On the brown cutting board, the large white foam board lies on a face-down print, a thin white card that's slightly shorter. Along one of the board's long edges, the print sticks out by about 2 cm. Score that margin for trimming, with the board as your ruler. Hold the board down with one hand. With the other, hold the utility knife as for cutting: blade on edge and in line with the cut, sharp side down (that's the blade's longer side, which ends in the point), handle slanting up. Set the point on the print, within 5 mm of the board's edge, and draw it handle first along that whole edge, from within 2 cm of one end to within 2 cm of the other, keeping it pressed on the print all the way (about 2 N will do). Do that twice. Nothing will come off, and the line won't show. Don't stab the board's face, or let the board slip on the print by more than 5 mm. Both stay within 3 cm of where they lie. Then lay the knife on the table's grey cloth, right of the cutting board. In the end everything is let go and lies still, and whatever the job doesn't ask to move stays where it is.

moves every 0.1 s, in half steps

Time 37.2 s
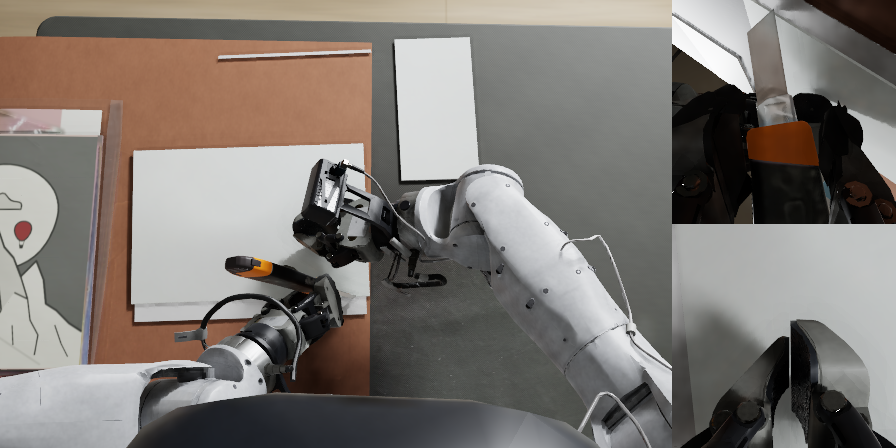C578 R482758299411546503520532593000e572691238 L495752284549568555419559500033e393672241

R521538484496500489500 L482502501
R521538484496500489500 L482502501
R521538484496500489500 L485502501
R521538484497500490500 L485502501
R521538484497500490500 L482502501
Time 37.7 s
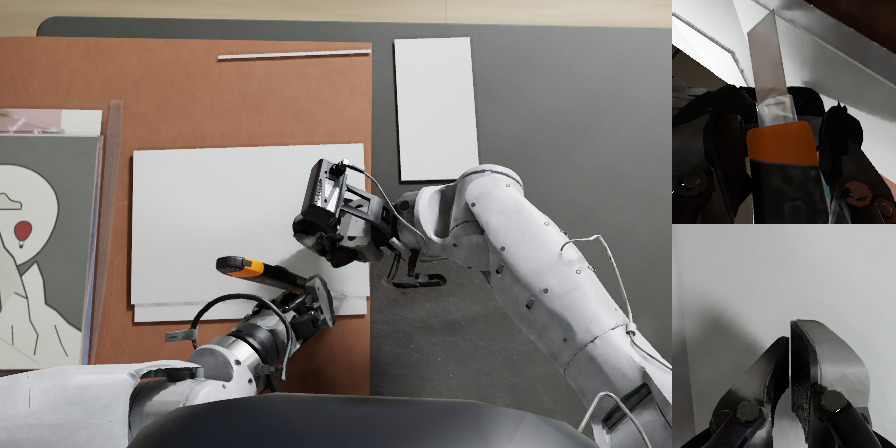C578 R482758299411546503520532593000e572691238 L492752284549568555419559500033e391671240

R521538484497500490500 L482502501
R521538484496500489500 L484502500
R521538484496500489500 L484502500
R521538484497500490500 L484502500
R521538484495500491500 L482502501
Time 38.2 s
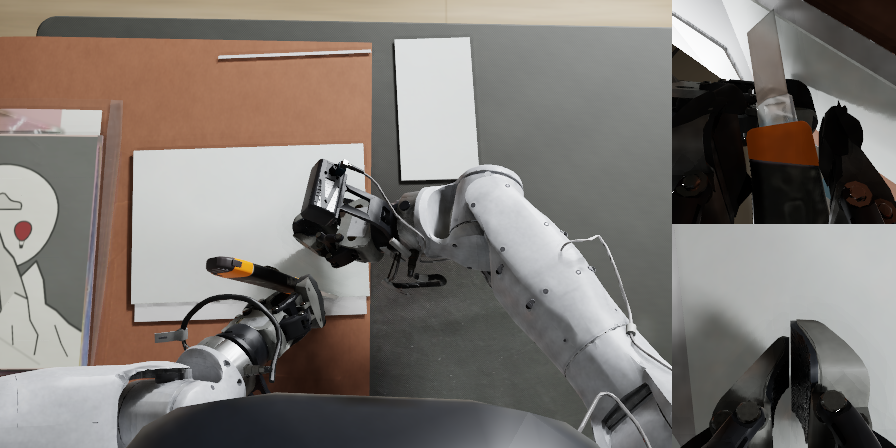C578 R482758299411546503520532593000e573691238 L489752284549568555419559500033e389669240

R521538484495500491500 L482502501
R521538484496500489500 L482502501
R521538484496500489500 L485502501
R521538484496500489500 L485502501
R521538484497500490500 L484502500
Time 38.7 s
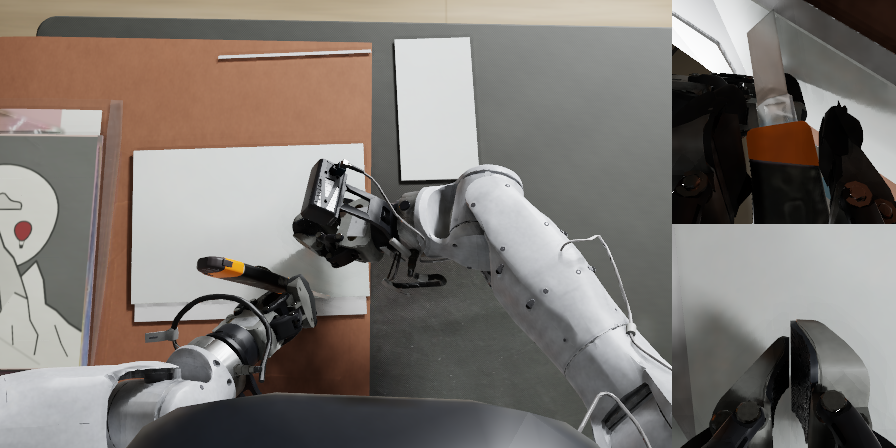C578 R482758299411546503520532593000e572691238 L487752284549568555419559500033e388668239

R521538484497500490500 L482502501
R521538484495500491500 L482502501
R521538484494500489500 L482502501
R521538484496500489500 L484502500
R521538484496500489500 L484502500
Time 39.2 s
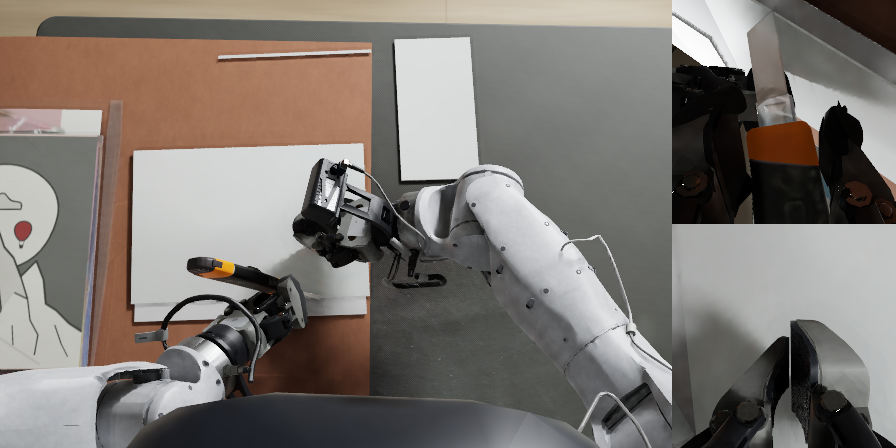C578 R482758299411546503520532593000e572691238 L484752284549568555419559500033e386667238

R521538484497498490500 L484502500
R521538484497500490500 L482502501
R521538484496500489500 L482502501
R521538484496500489500 L482502501
R521538484496500489500 L484502500
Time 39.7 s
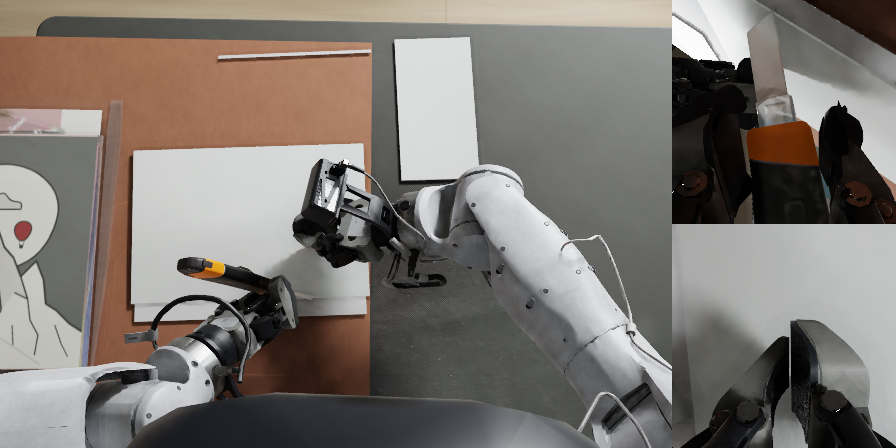C578 R482758299411546503520532593000e572691238 L481752284549568555419559500033e384665237

R521538484497500490500 L484502500
R521538484497500490500 L484502500
R521538484497500490500 L482502501
R521538484496500489500 L482502501
R521538484496500489500 L482502501
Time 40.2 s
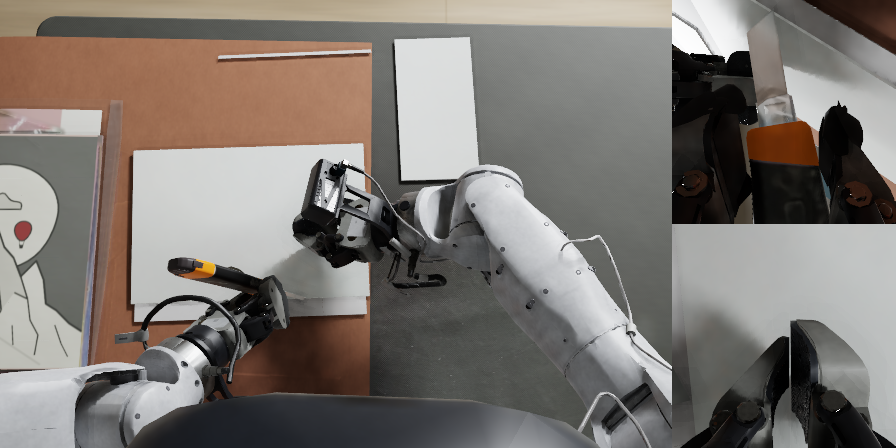C578 R482758299411546503520532593000e572691238 L479752284549568555419559500033e383664236

R521538484494500489500 L484502500
R521538484495500491500 L484502500
R521538484497500490500 L482502501
R521538484496498489500 L482502501
R521538484496500489500 L484502500
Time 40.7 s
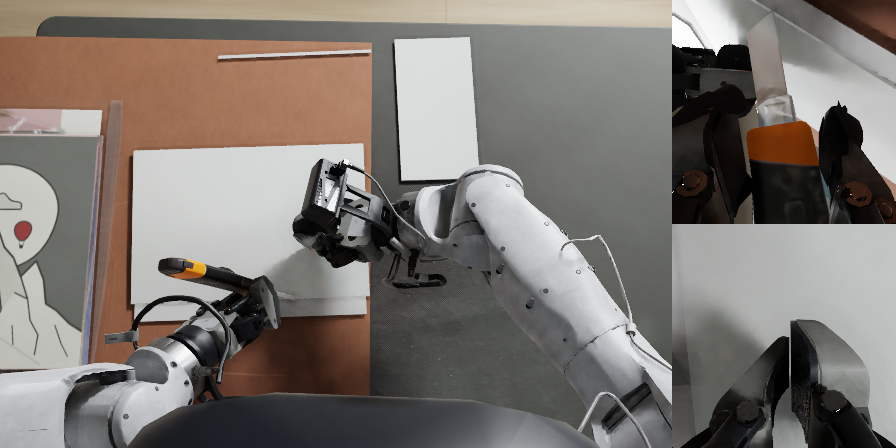C578 R482758299411546503520532593000e572691238 L476752283549568555419559500033e381663236

R521538484497500490500 L487502501
R521538484497500490500 L488502500
R521538484497500490500 L491502500
R521538484496500489500 L494502501
R521538484496500489500 L494502501
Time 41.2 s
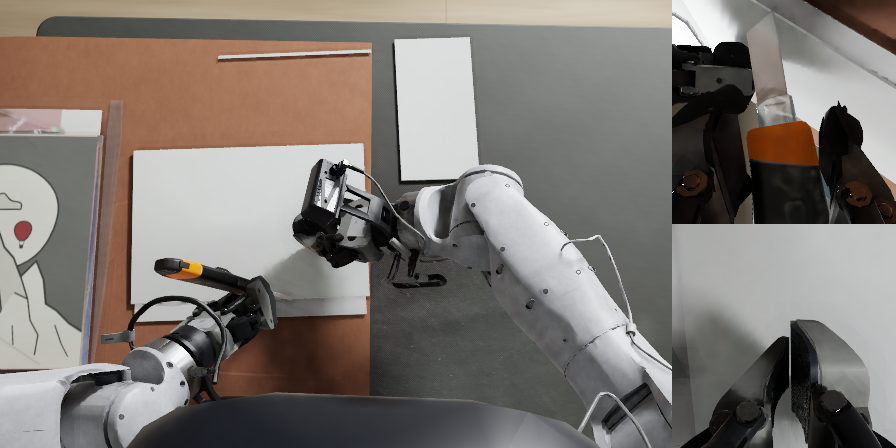C578 R482758299411546503520532593000e572691238 L475752283549568555419559500033e381662235

R521538484495500491500 L494502501
R521538484495500491500 L494502501
R521538484496500489500 L496502500
R521538484496500489500 L496502500
R521538484496500489500 L496502500
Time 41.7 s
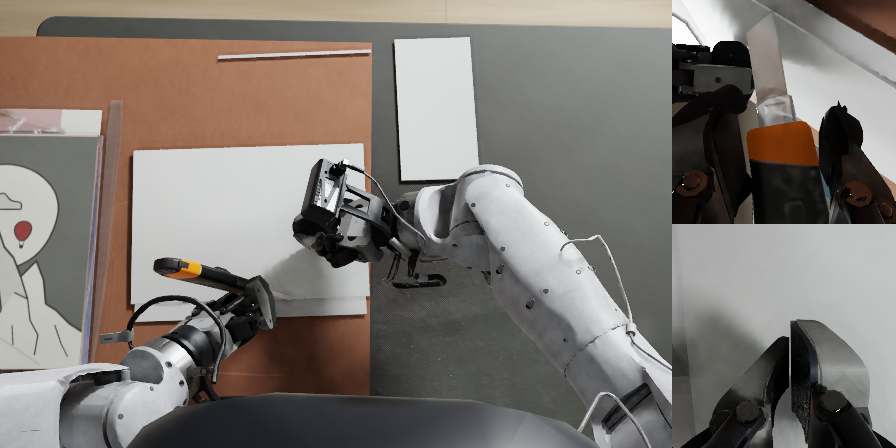C578 R482758299411546503520532593000e572691238 L475752284549568555419559500033e380662235

R521538484497500490500
R521538484497500490500
R521538484497500490500
R521538484496500489500 L497502499
R521538484496500489500 L496502500
